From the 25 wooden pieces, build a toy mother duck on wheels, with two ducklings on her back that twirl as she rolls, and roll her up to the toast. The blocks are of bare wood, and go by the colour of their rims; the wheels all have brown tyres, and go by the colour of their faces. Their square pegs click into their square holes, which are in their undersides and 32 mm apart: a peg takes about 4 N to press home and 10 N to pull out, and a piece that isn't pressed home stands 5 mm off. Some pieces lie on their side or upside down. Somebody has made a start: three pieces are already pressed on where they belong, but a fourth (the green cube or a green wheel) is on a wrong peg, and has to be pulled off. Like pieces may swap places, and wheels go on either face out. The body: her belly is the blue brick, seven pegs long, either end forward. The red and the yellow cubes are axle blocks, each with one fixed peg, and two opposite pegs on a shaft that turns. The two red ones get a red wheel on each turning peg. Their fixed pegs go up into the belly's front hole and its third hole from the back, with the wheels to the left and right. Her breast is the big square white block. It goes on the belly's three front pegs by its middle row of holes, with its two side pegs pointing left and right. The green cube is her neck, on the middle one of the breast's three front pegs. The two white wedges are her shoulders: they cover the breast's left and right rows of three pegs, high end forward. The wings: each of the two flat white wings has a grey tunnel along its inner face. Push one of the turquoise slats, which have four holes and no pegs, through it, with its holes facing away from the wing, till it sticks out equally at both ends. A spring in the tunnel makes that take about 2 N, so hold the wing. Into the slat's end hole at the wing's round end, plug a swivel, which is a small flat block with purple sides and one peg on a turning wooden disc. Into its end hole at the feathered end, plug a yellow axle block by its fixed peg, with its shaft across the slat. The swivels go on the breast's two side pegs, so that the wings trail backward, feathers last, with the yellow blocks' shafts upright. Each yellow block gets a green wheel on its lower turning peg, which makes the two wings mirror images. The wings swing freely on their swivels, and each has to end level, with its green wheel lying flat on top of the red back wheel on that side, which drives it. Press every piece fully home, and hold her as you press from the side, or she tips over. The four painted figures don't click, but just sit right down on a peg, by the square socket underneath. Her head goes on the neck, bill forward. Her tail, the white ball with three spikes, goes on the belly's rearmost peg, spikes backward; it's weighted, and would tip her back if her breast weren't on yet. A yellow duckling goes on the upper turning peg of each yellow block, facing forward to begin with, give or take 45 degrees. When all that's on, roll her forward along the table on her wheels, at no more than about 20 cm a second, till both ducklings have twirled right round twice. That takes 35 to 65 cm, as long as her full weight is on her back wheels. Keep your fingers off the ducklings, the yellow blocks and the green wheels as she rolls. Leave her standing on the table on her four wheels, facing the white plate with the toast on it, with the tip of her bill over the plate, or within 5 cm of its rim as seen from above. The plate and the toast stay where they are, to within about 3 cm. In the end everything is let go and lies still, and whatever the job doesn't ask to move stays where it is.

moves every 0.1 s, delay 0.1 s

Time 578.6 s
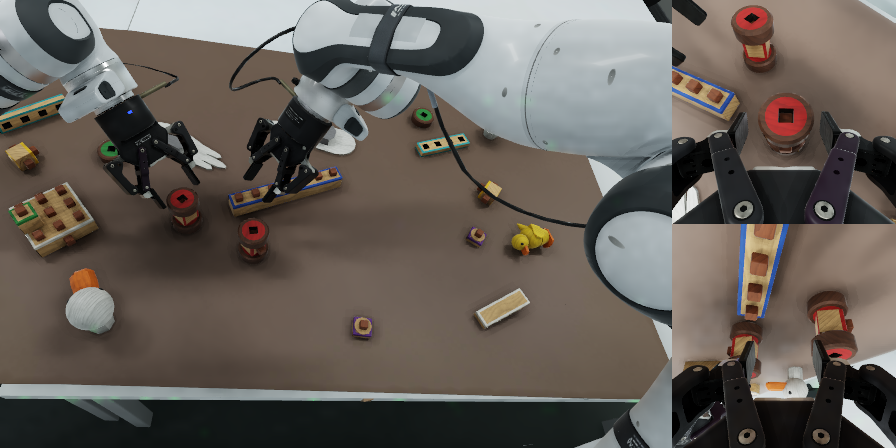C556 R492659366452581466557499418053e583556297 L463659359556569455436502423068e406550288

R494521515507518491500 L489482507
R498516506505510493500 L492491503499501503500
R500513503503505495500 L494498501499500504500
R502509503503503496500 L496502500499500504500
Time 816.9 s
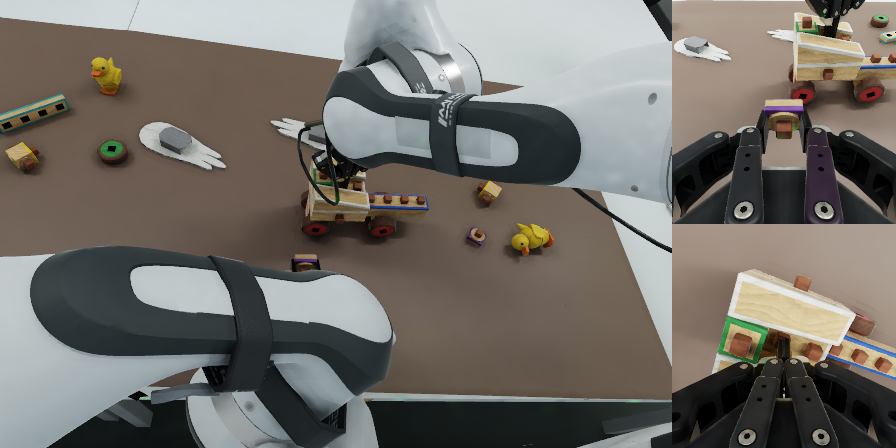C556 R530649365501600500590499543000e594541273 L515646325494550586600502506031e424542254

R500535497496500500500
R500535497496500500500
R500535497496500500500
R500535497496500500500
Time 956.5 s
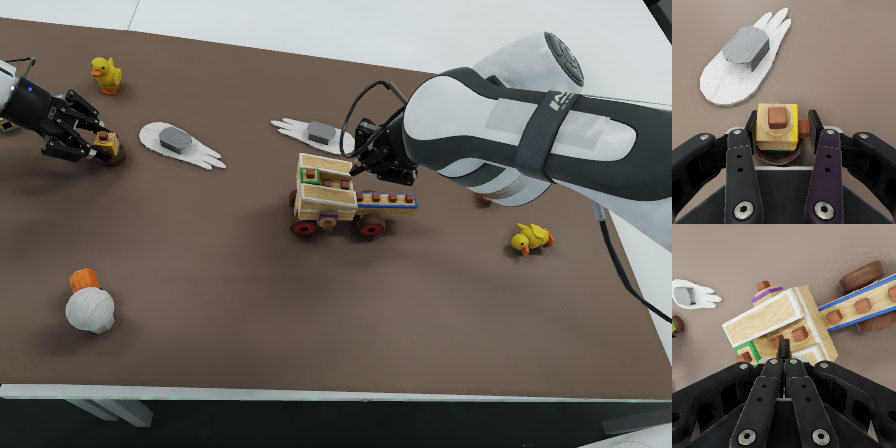C556 R532640366454587521579550465000e603538253 L427671389574567503505499400059e394554294

hold
hold
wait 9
R506503506499502499516 L497499500
R513506512497504499516 L495497500
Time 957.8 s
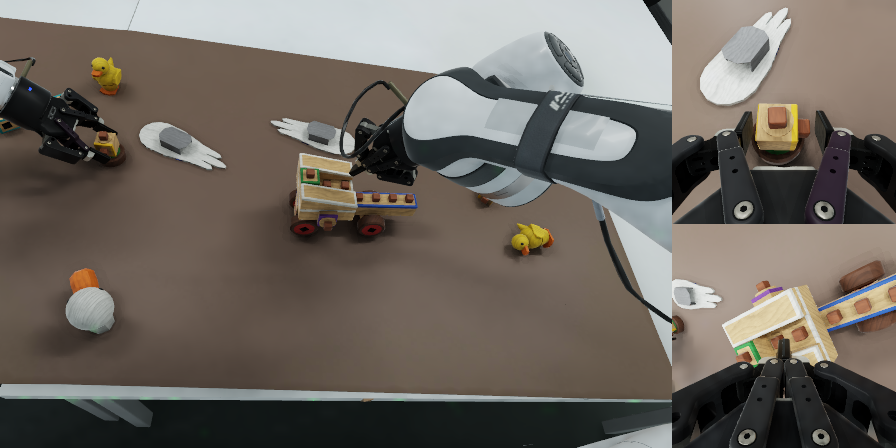C556 R532640366454587521579550465001e603538253 L427671389574567503505499400059e394554293

R528513527492508498530 L490492500
R542520540488512497518 L485486500
R553527553484515496530 L481478500
R557531561482517495518 L479471499
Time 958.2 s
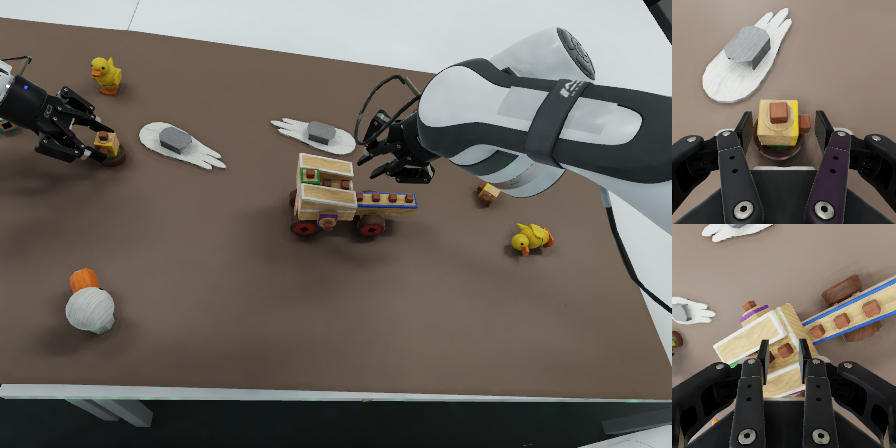C556 R543642373457588519575547453031e603538259 L424669389575566503505499400059e393554293

R558534565480517495522 L483471499
R557535567480518495509 L487474498
R557535567481518495506 L492482498
R557535567482518494500 L496490498
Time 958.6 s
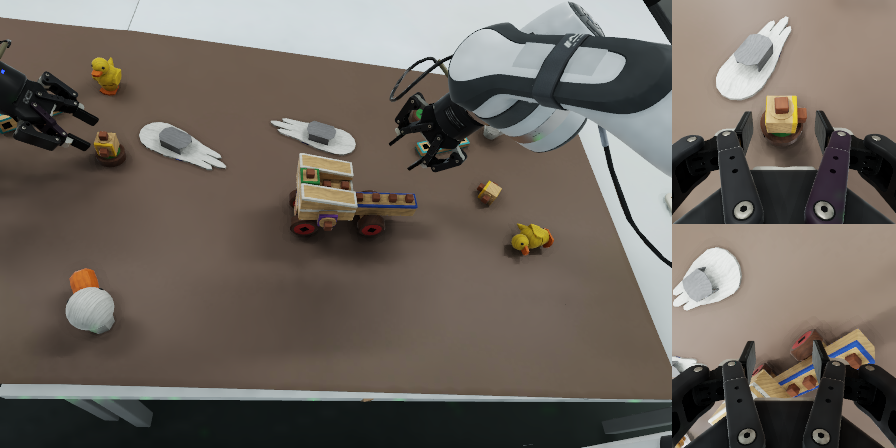C556 R561650389463592510566534433053e602542275 L420662389575566503505500400059e393552290

R558535566482518493500 L498495498
R558535565482519492500 L498497498
R559534565482519492500 L498497498
R559535565483518491500 L498497498
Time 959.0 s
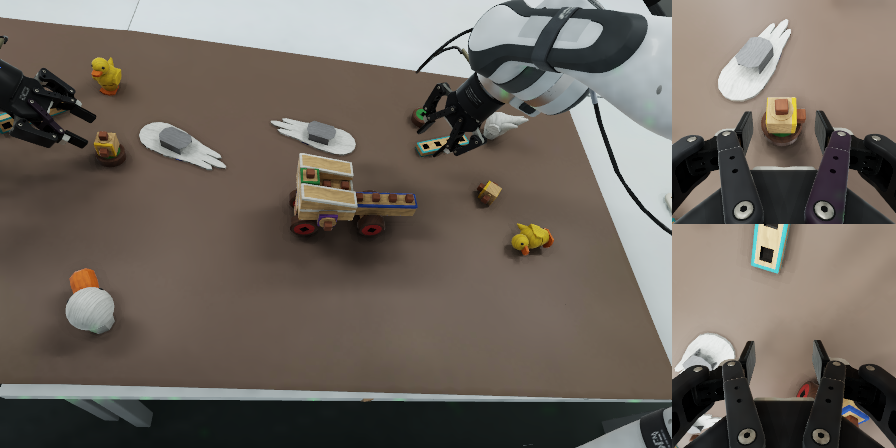C556 R578658406469595501552518417053e603550294 L420662389575566503505500400059e393552290

R552532558485516492500 L498497498
R545529551487513493500 L499496499
R529524536491509494500 L499497499
R518520524494505495500
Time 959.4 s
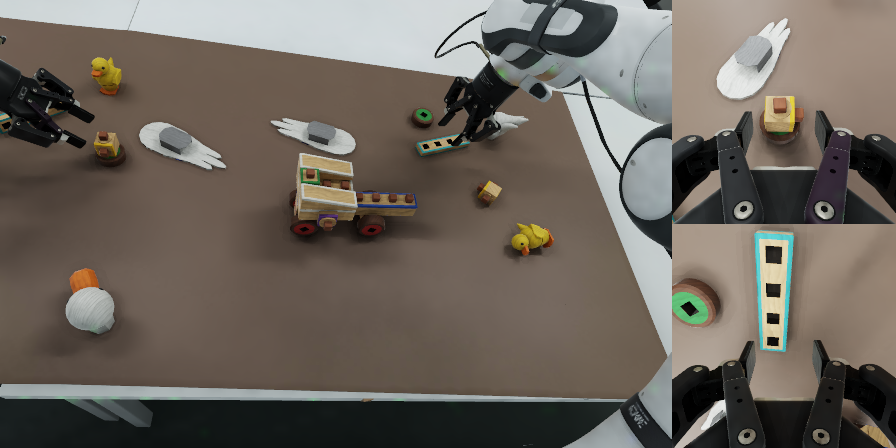C556 R592665420473596493540505408053e605561309 L419661389574567503505498400059e393552289

R508519513496503496500
R503520506497501496500
R502519503497501497500
R501518502498500497500
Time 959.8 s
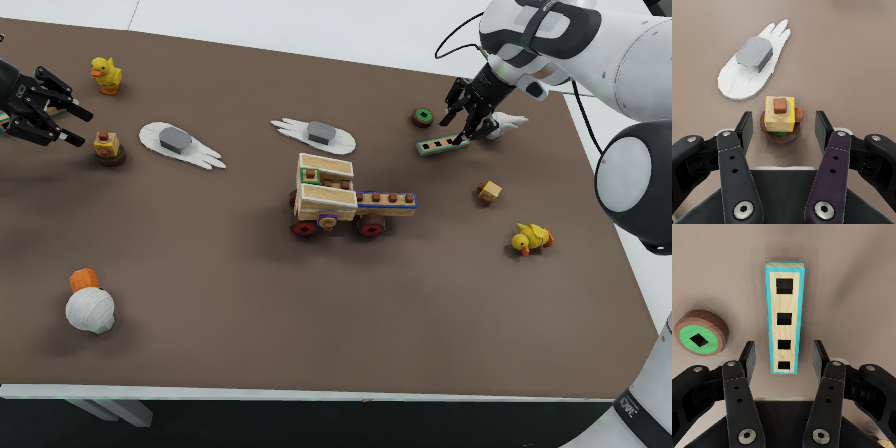C556 R593669422473596492538503408053e605566314 L419661389574567503505499400059e393551289

R501515503498500497500
R501512504499500497500
R501510505499500497500
R501509505499500497500
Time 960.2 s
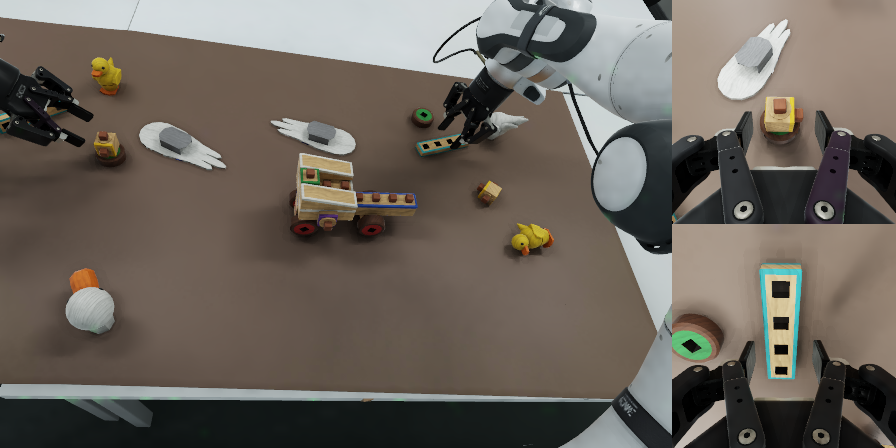C556 R593671421473596491538502408053e605567314 L419661389574567503505499400059e393551289

R501509505499500497500
R502508505499500497500
R502508505
R501506504
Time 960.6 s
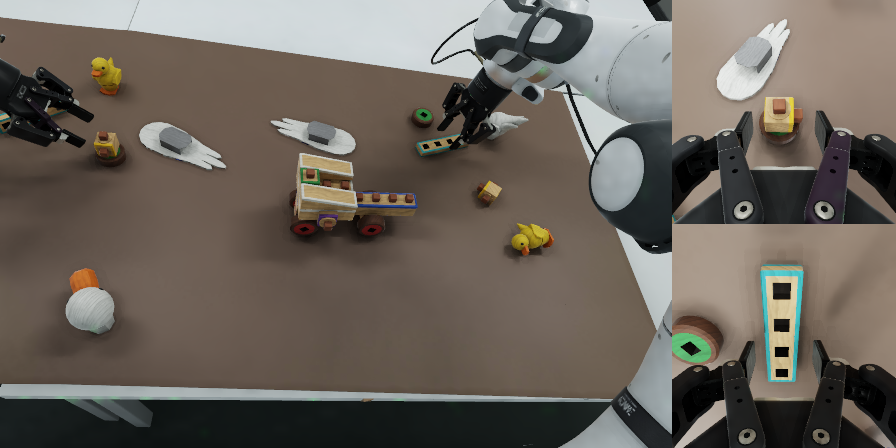C556 R593672422475596490539501408053e605568315 L419661389574567503505498400059e393551289

R501503503
R501500501
R502498500
R501498499
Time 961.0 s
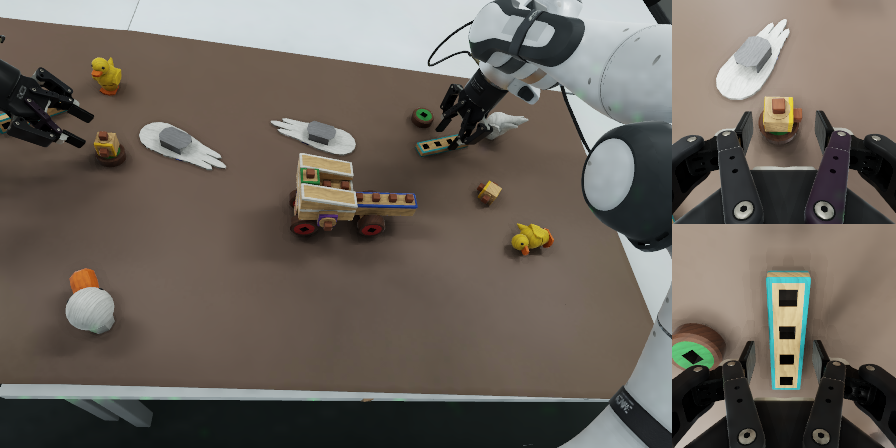C556 R593673423476597490538500408053e605569316 L419661388574567503505498400059e393551289

R501498498
R500499498
R500499498
R500499497
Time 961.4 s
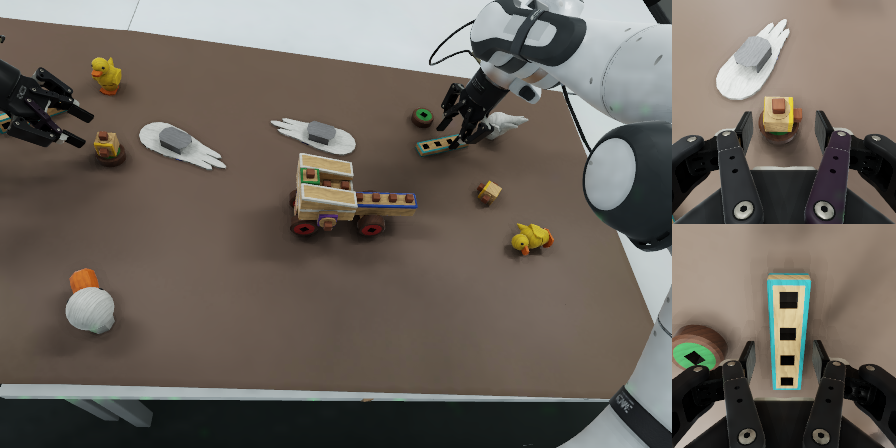C556 R593673423476597490538500408053e605569316 L419661388574567503505498400059e393551289

R500499497
R500499497
R500499497
R500499498
R500499498
R500499498
R500499498
R500499498
R500499499
R500499499
R500499499
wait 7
R499504498
R499506498
R498509498
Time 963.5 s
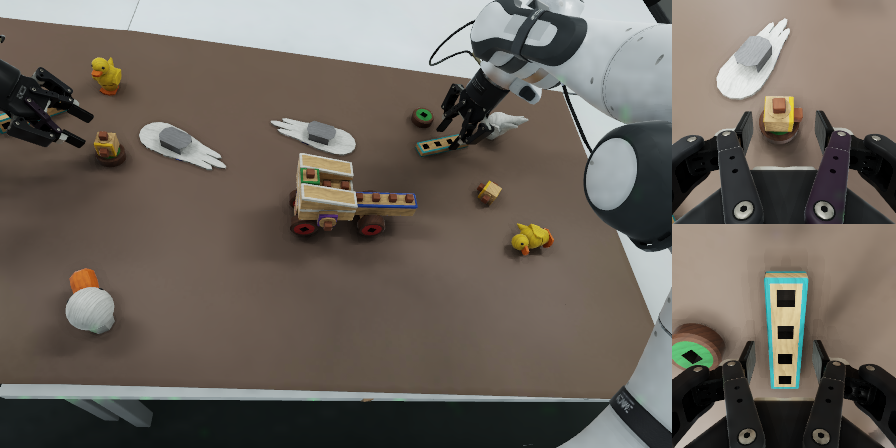C556 R593674422476596489538500408053e605569316 L419661389574567503505498400059e393551289

R498508500
R498508501
R498509503
R498508504
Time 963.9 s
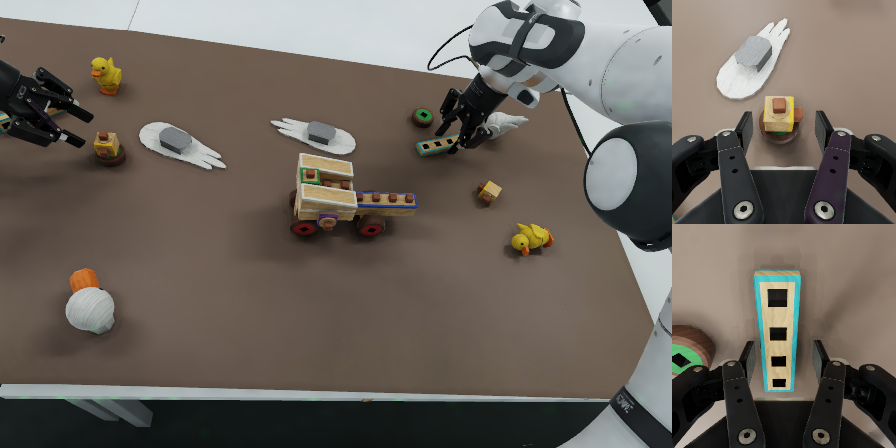C556 R592675421476596488538498408053e605569316 L419661389574567503505498400059e393551289

R498507505
R499506506
R499505506
R499505506
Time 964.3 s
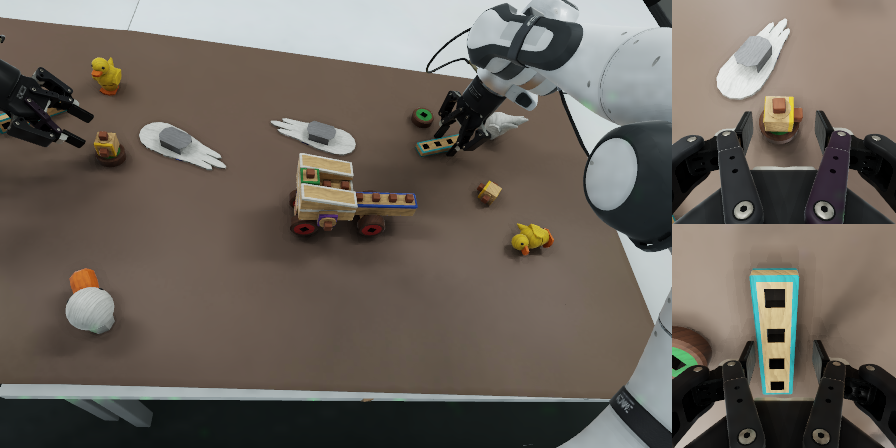C556 R592676421476596489538499408053e605569316 L419661389574567503505498400059e393551289

R499504505
R499504504
R499503503
R499502502
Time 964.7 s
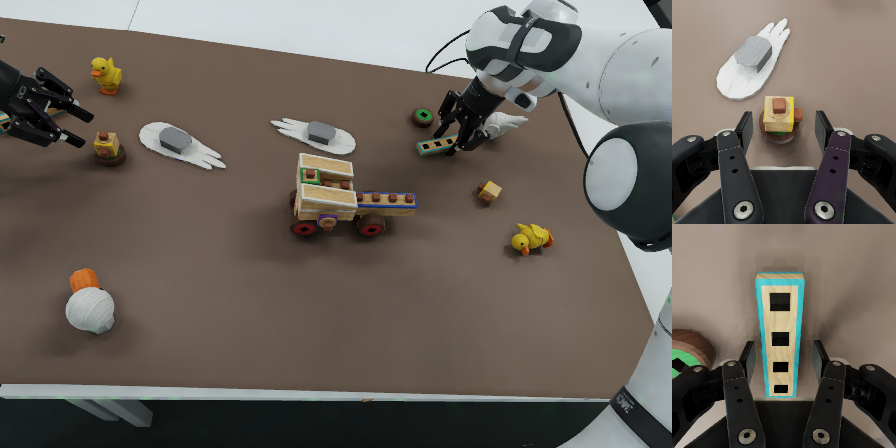C556 R592677421476597490538500408053e605569316 L419661389574567503505498400059e393551289

R499502502501501500460
R499502502500501500460
R499502501500501500460
R499501501500501500464
